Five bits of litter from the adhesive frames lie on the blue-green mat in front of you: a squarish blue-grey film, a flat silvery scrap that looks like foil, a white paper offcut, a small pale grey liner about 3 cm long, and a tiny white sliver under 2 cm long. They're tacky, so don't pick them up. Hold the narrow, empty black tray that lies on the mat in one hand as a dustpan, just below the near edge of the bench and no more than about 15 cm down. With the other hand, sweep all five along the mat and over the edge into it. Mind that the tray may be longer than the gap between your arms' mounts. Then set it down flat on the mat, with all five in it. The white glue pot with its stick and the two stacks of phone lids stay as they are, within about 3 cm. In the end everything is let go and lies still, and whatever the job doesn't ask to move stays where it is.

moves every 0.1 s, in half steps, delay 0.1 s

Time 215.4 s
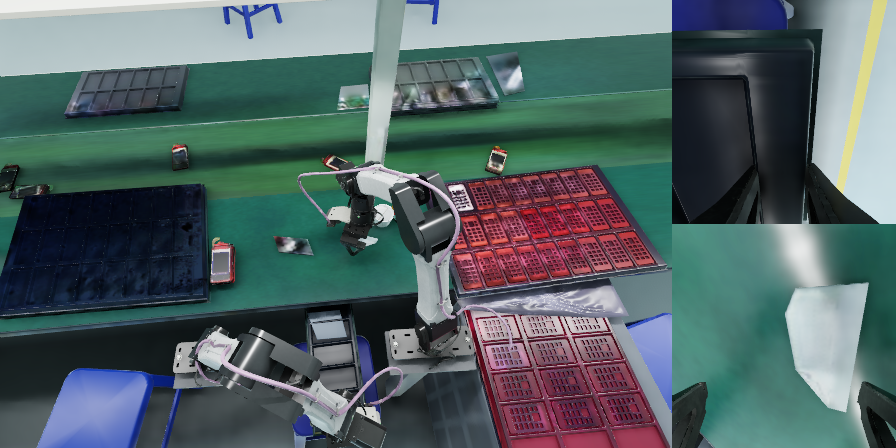C559 R514724371494598480533521592090 L501761261503600502514502401026

R505538511 L493500496
R507536507 L493502498
R508536503499496496500 L493502493
R508536503499496496500 L492502489
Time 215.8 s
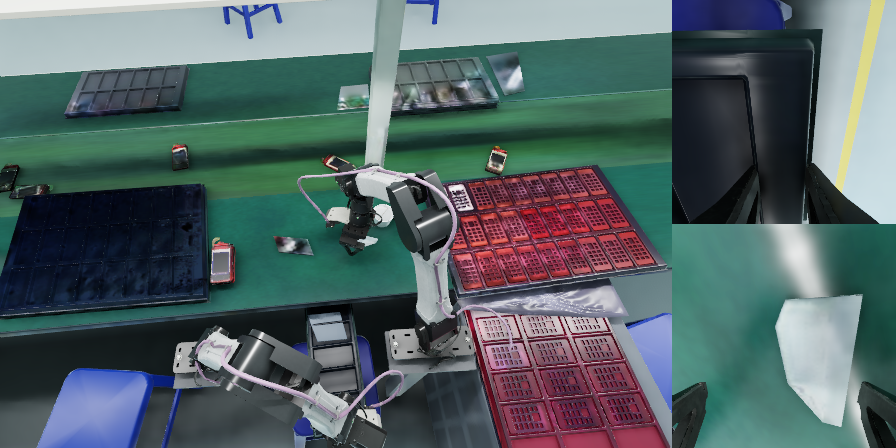C559 R513726372493598482532520593090 L502761260504600502514502401026

R508534503499496496500 L492500486
R508530503499496496500 L493500493
R510526502497498494500 L492500500
R510522502497498494500 L490502504504498504490
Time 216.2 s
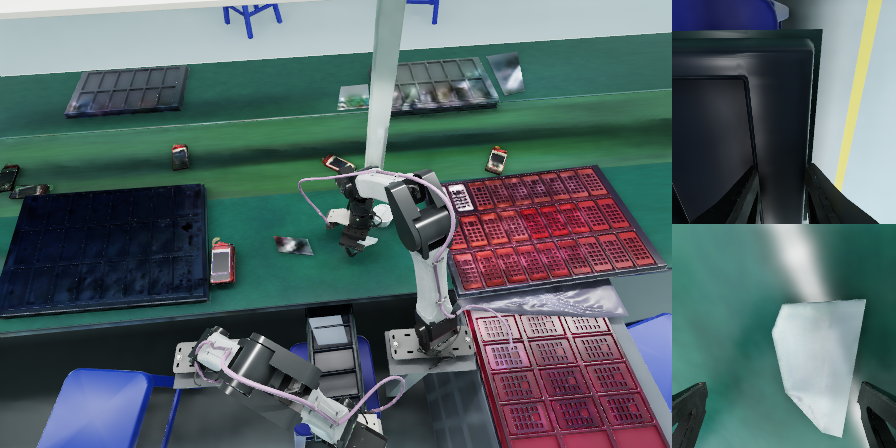C559 R513728372493598482532519593090 L502761258504600502514502401026

R510522502497498494500 L490502504504498504490
R510520502497498494500 L490502504504498504490
R510520502497498494500 L493500504
R508516500 L493500504
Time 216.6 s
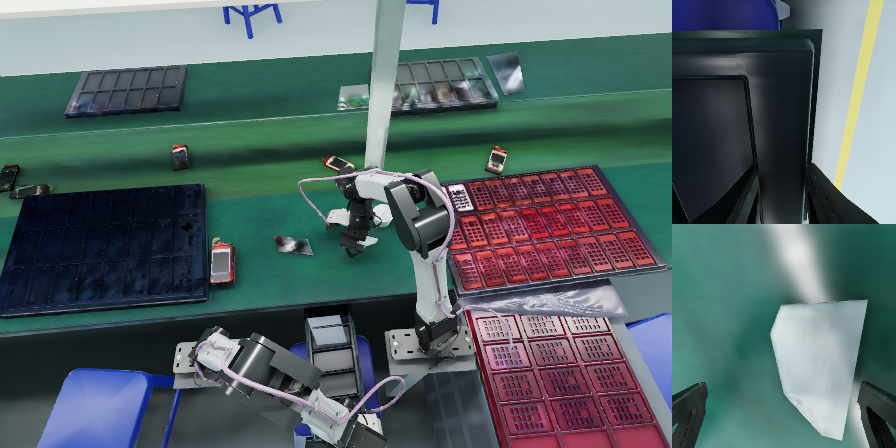C559 R513729372494598481532520593090 L501761258503600503514502401026

R506508503 L496500504
R503504503 L497500503
R503504503
R503504503
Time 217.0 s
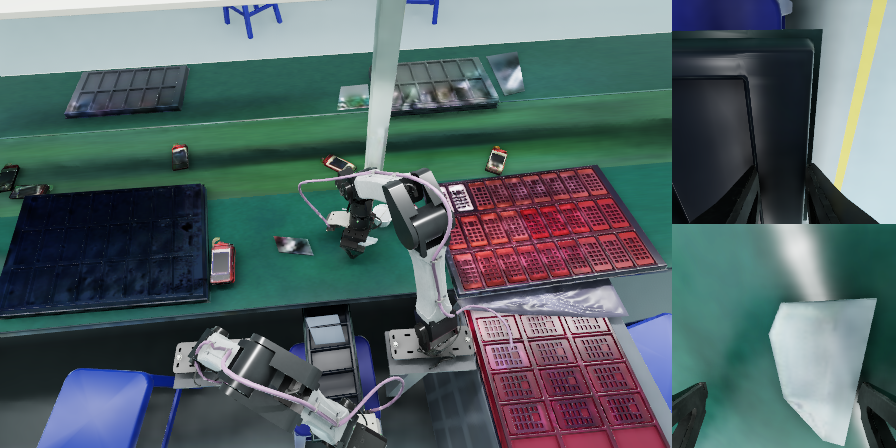C559 R514730372495598481531520593090 L501761258502600503515503401026

R503504503
R503504503
R503504503
R501504501501496499500 L507496516
R500504500501492499500 L512490530
R496506490501492499500 L513484543500504500490
R495506480 L512478553500506500490
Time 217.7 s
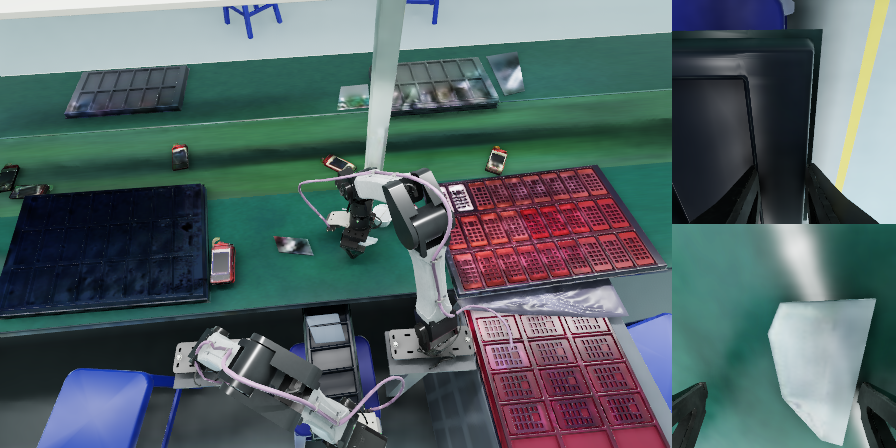C559 R514730372496598481530519593090 L501761260501600504515504401026

R493504467 L506474555499512499490
R489504455 L502468554500516497490
R487502446494500500500 L499470551499520496490
R488502442491500503500 L503476550499520496490
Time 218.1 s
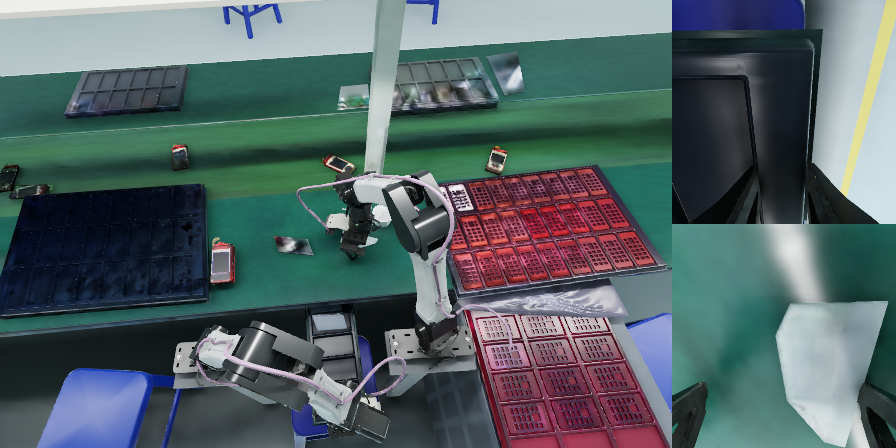C559 R513731370497599485528516595090 L501760268500600505513505401026

R488502442490500501500 L503488550497522494490
R491502442490498501500 L503496550497522494490
R491502439490496501500 L506496550496524493490
R493502438489494503500 L513494548496526490490
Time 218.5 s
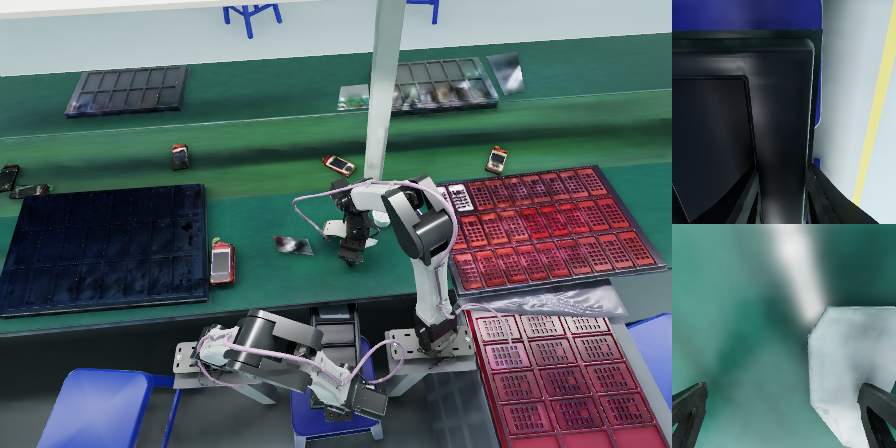C559 R512731366498599486526514596090 L499760276498600505505505400026

R494500436489494503500 L519490531496520490490
R493500438487494501500 L520486514497516489490
R494500436487496501500 L521484502497512489490
R493500438487498501500 L520484497497508489490
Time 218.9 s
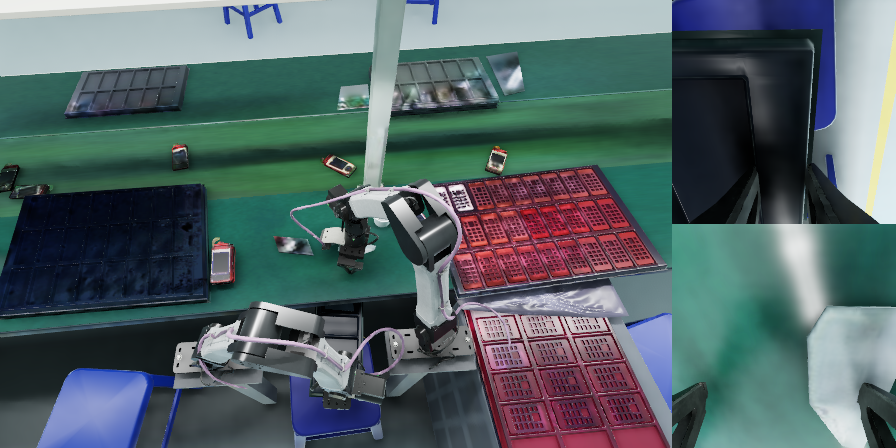C559 R511731360498599486522514597090 L499761282497600505498505400026

R494500436489502503500 L520484497497506489490
R493500435489502503500 L520484497497504489490
R493500435487504501500 L517486500496502490490
R493500438487504501500 L510492499497502494490
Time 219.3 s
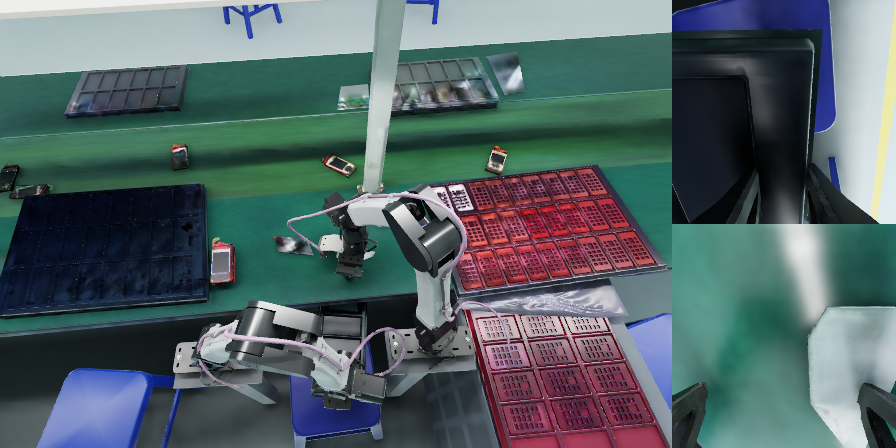C559 R510731355499599485520515597090 L501760281500600504496504400026

R492500440487504501500 L503498500
R494502439489504503500
R495502438489504503500
R494502436487504501500
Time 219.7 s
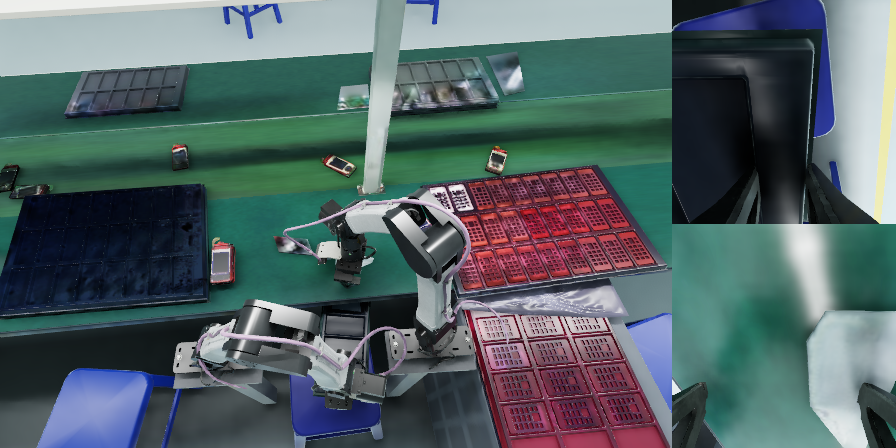C559 R509731350498599485520515597090 L502759281503600504495504400026

R494500436487504501500
R495500438487504501500
R497500436487504501500
R495500438487504501500
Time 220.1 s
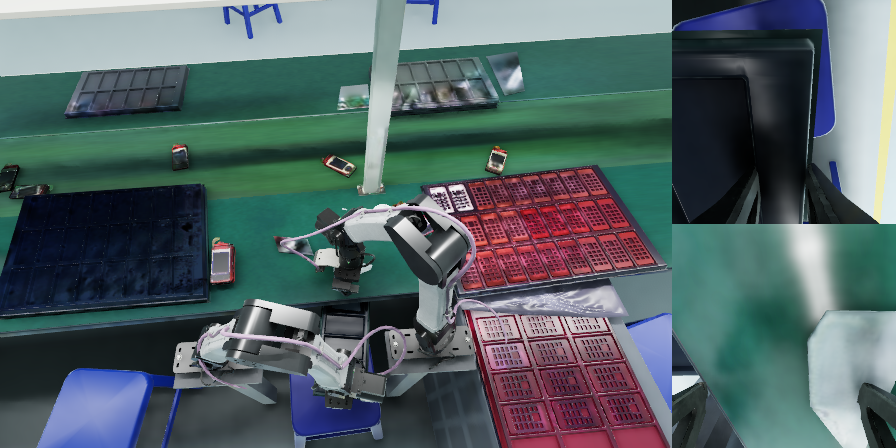C559 R508731344498599485520515597090 L502759281503600504495504400026

R495500438487504501500
R495500438487506501500
R495502438487506501500
R497502439487506501500
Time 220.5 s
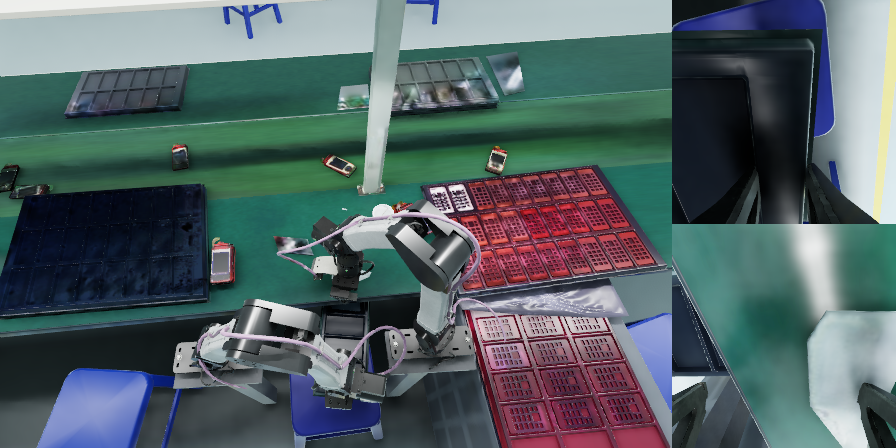C559 R506731338498599485520515597090 L502759281502600504495504400026

R497502439487504501500
R498500438487504501500
R498500438487504501500
R498500438486504500500
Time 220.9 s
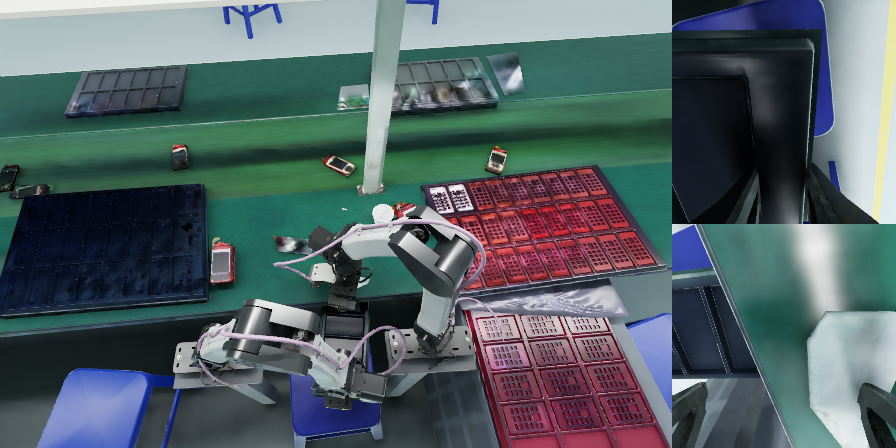C559 R505731333498599485519515597090 L502759281502600503495504400026

R498502438486506500500
R498502441487506501500
R498502438487506501500
R498502438487504501500
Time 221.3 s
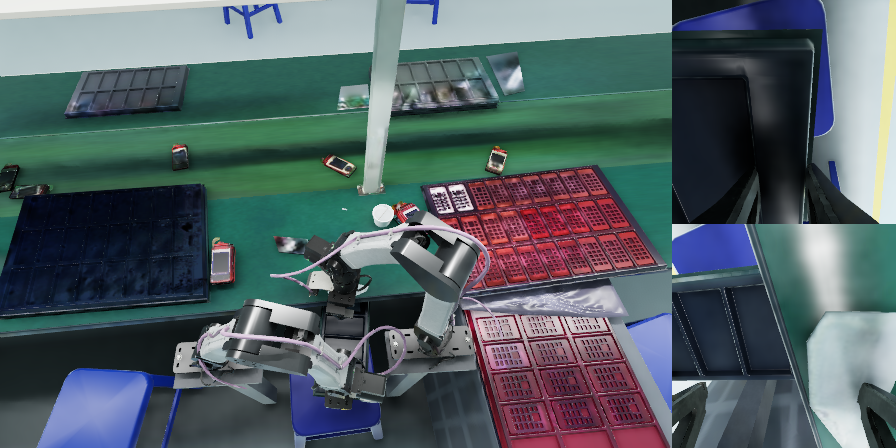C559 R504731328498599485520515597090 L502759281502600503495504400026

R500502439486504500500
R500500439486504500500
R502474462487506498500
R504446485489506500500
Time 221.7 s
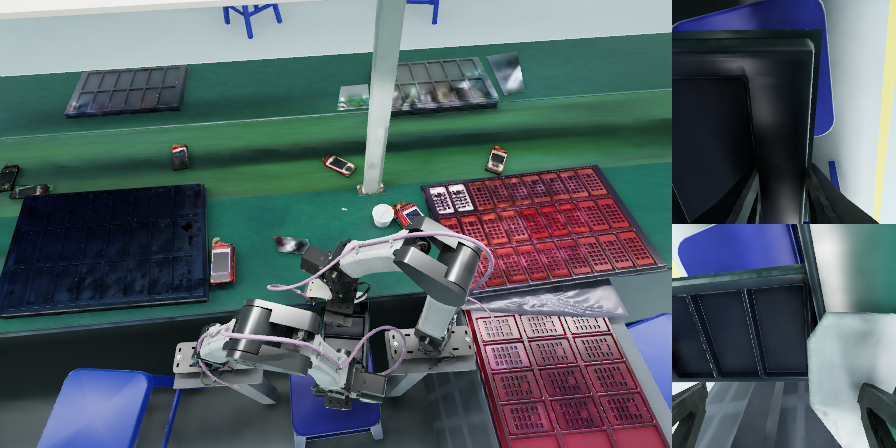C559 R503731322498599484519516597090 L502759281502600503495504400026

R506440500492506500500
R497448534496504504500
R498466561
R500480578
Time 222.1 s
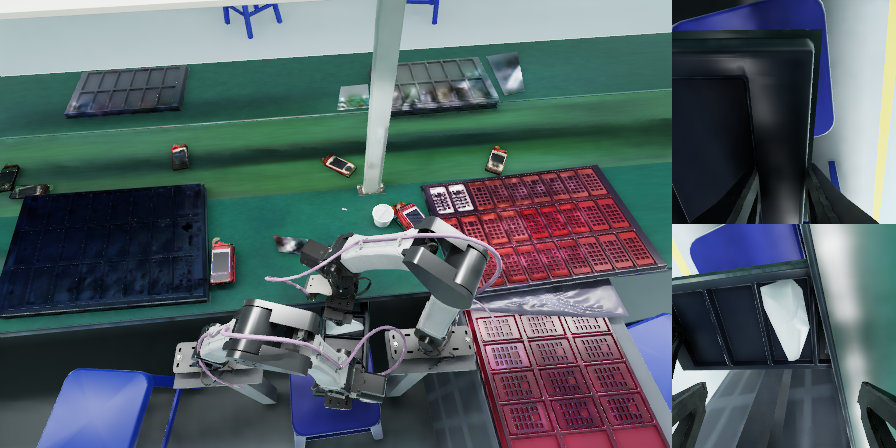C559 R503725324498598481523519596090 L502759281502600503495504400026

R500488583 L500500489
R499492582497494500500 L502500476500498500490
R500490583499494501500 L503500466
R501490585500494500500 L505500459500496500490
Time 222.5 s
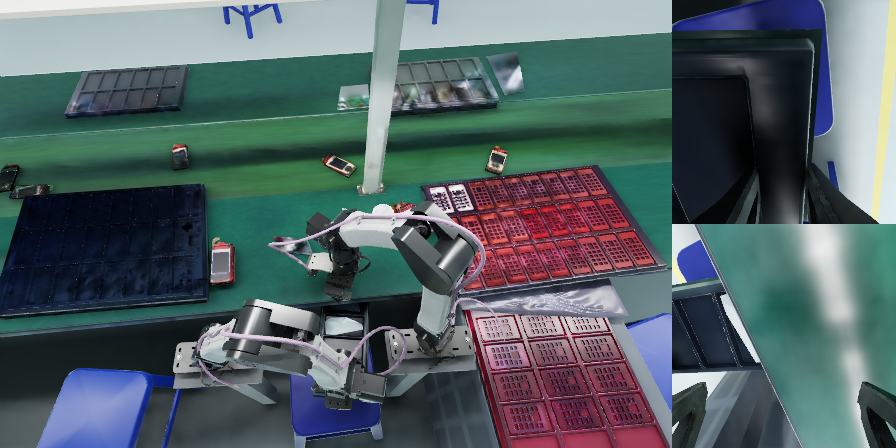C559 R503725339497598480525520595090 L501759280502600503496504400026

R501490585500494500500 L506498455500494500490
R501490585500492500500 L504500458500492500490
R503490586499492499500 L499492465501482501490
R504490585499494499500 L495484469501474504490
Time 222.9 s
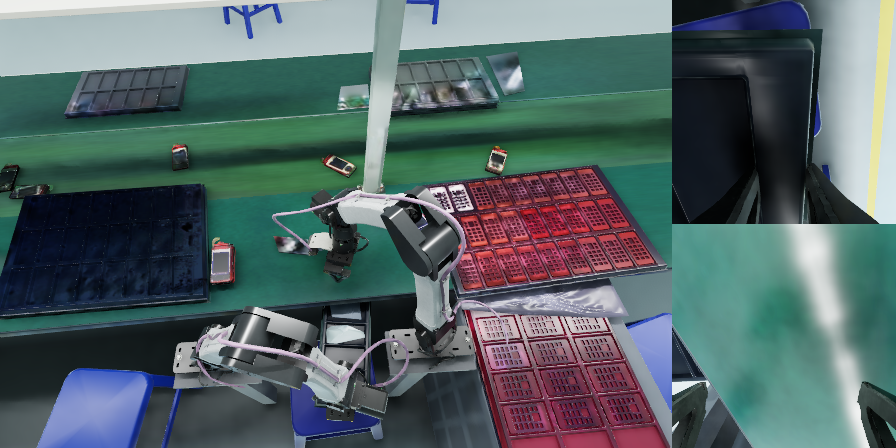C559 R503724353496598481525520595090 L503758274504600503497503400026

R504490585 L496474473501468504490
R507492582 L483472474501472501490
R507492582 L474472476500478500490
R509492581 L464472474500484500490
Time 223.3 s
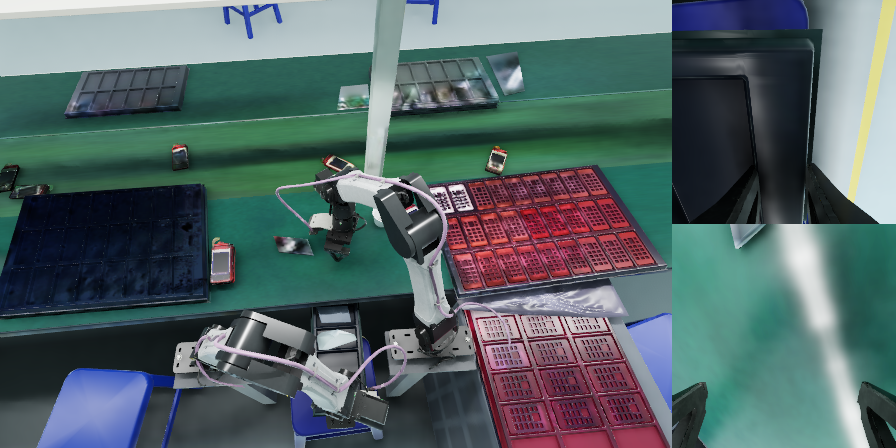C559 R503724369496598481525519595090 L501756271502600504509504400026

R509492578499496496500 L469482483501490501490
R509490578 L480490491501494501490
R509490578 L490494496
R509492575496498496500 L493494498
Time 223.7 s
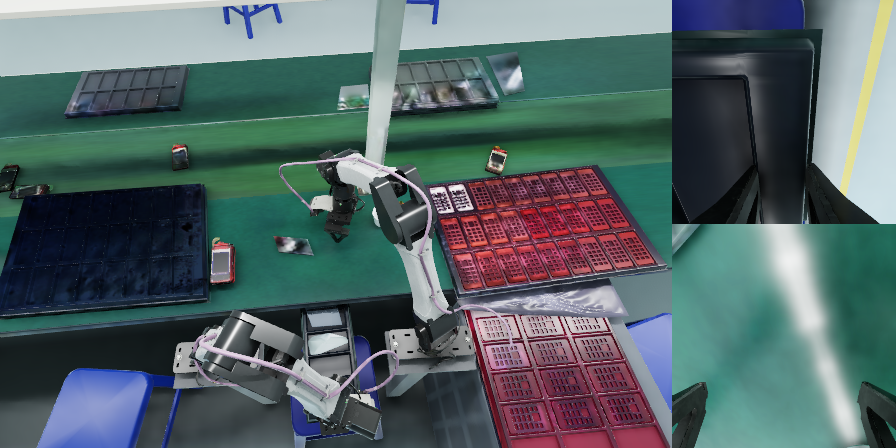C559 R502724384496598483524518595090 L497754268502600504514504401026

R512496567494498497500 L494492497
R512496550493498496500 L497492497
R511496537493498496500 L497492497
R510494516493498496500 L496496499
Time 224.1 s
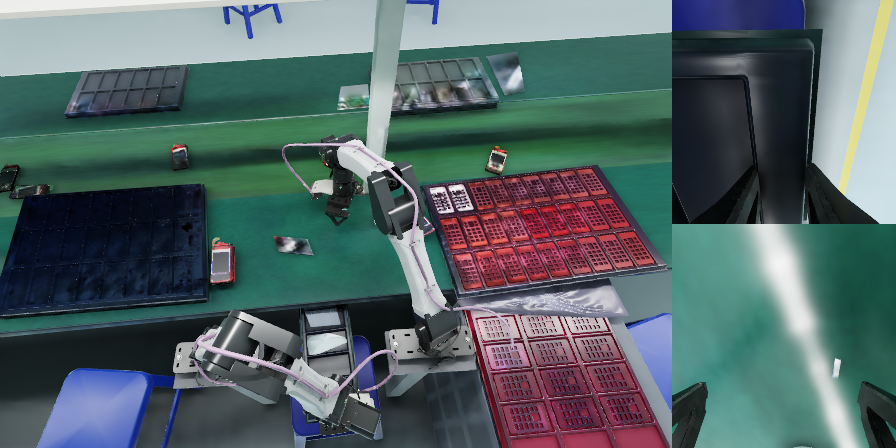C559 R502725397495599484525517595090 L497753268502600504515503401026

R510506502493498496500 L494500500
R509514494493498496500 L496500501
R507520499494498497500
R506520503
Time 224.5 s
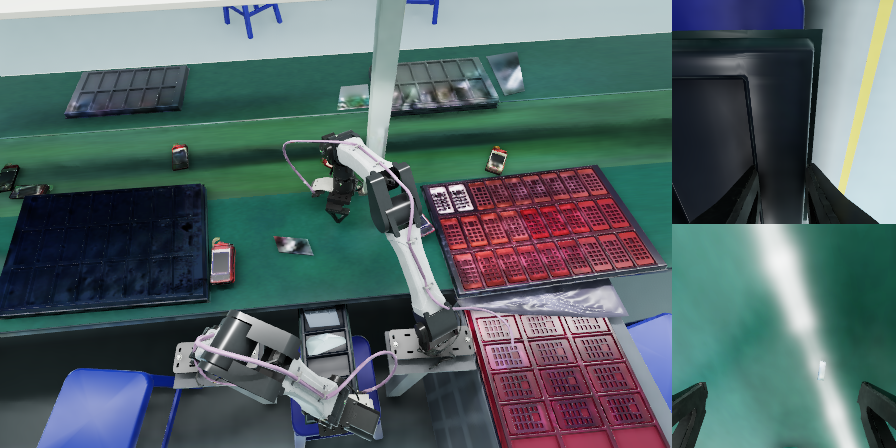C559 R503726400497598482524518595090 L497753268502600504514504401026

R504516507
R503510509
R501510510
R498512510
